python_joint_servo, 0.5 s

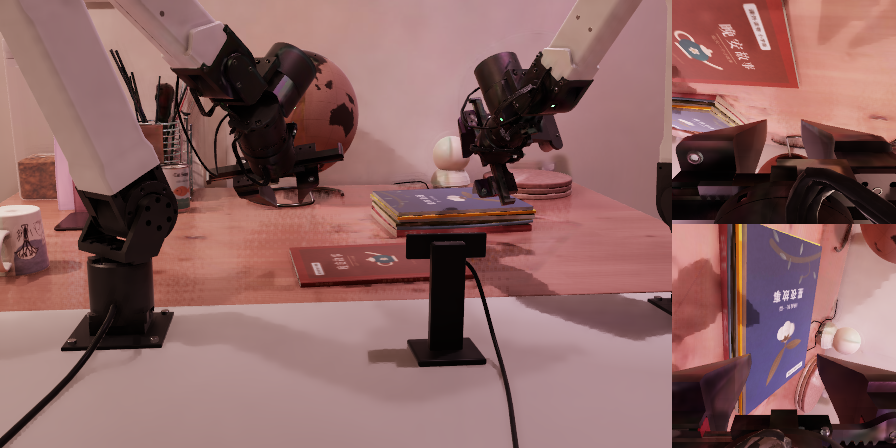R joints 25 94 42 18 16 95, 407 -155 105, 82 10 -56, 54 15 83, 60. L joints -46 65 26 -7 -22 -34, 252 135 100, 69 -20 -69, 12 98 -17, 30. Camera -699 153 296, 97 -8 -24, -9 -100 0
right.servo_j([0.445, 1.640, 0.730, 0.322, 0.285, 1.666])
right.gripper.move(0.060)
left.servo_j([-0.806, 1.143, 0.459, -0.115, -0.378, -0.588])
left.gripper.move(0.030)

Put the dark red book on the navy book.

right.servo_j([0.513, 1.495, 0.631, 0.221, 0.273, 1.300])
right.gripper.move(0.050)
left.servo_j([-0.812, 1.153, 0.460, -0.109, -0.384, -0.594])
left.gripper.move(0.029)
